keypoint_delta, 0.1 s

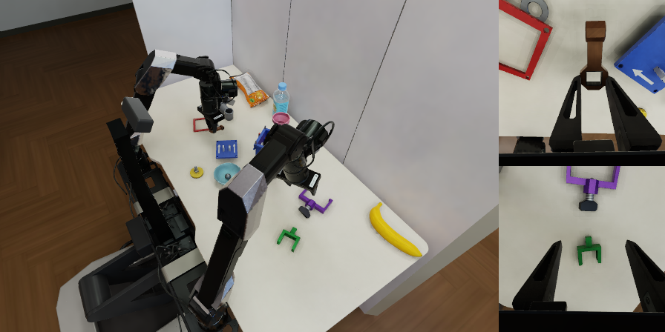R 144 661 470, 28 94 17, 83 -14 -55, 69. L -142 769 824, -1 100 -6, 65 -4 -76, 26. Camera 831, 0 77 64, 100 0 0

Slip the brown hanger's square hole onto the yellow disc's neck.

R514527498481508480490507476 L502497483481501523513498481
